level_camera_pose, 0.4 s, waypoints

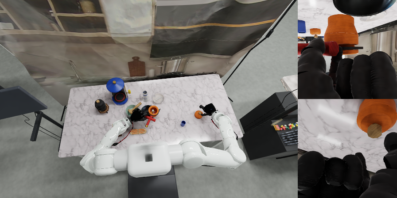R 444 1272 569, -41 91 6, 1 7 -100, 48, tips -11 -129 205, -15 -179 194, -12 -132 120, 20 -127 119, 24 -145 107. L -48 1224 502, 79 61 -6, 37 -40 84, 20, tips -9 141 207, -4 164 191, -15 134 118, 3 130 109, 11 131 104. Camera 1367, -2 88 48, 100 3 0
R611818392459591506501507400048t500500500i500500500m500500500r500500500l500500500 L488806376579561494537460584020t500500500i500500500m500500500r500500500l500500500

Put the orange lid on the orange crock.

R608828392459591506501507400047 L488806375579561494537460584000t499500500i500501500
